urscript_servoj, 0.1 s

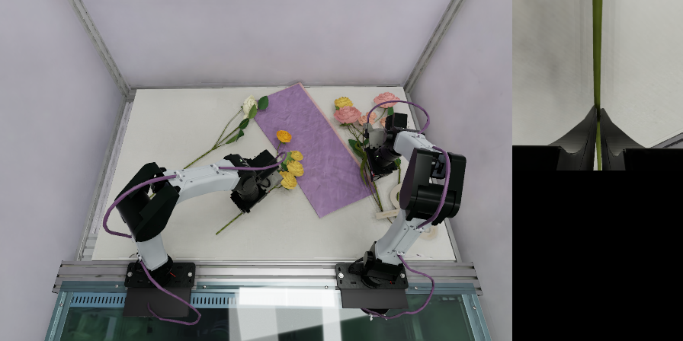R joints -11 105 65 -39 -6 -21, 324 -367 24, 22 6 -97, -18 98 2, 4. L joints -51 102 66 -45 0 -3, 195 62 48, 10 -12 -99, -75 -66 0, 4. Camera -172 7 950, 49 2 -87, 1 -100 -2
servoj([-0.1987, 1.8272, 1.1279, -0.6727, -0.1010, -0.3686]) # right
rq_move(244) # right
servoj([-0.8931, 1.7861, 1.1599, -0.7914, -0.0050, -0.0447]) # left
rq_move(243) # left

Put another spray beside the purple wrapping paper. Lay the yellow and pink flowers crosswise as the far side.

servoj([-0.1661, 1.8609, 1.2836, -0.7183, -0.1058, -0.3241]) # right
rq_move(255) # right
servoj([-0.7795, 1.7159, 1.2589, -0.9514, 0.0120, 0.1431]) # left
rq_move(255) # left
